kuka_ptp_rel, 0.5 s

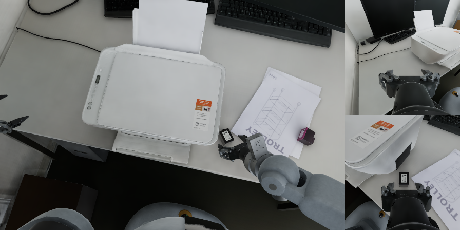R joints -27 36 -54 121 78 -33 39, 381 -77 27, 46 33 -82, 59 -81 0, 76. L joints 116 -46 -92 -85 -25 12 74, 306 587 166, 71 -39 -58, -48 -88 -1, 102. Camera 86 53 994, 33 8 -94, 22 -98 0

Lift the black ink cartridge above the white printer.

R: PTP_REL {A1 2.75, A2 0.13, A3 -3.23, A4 -0.39, A5 1.04, A6 1.67, A7 0.33}
R: GRIP(75.2)
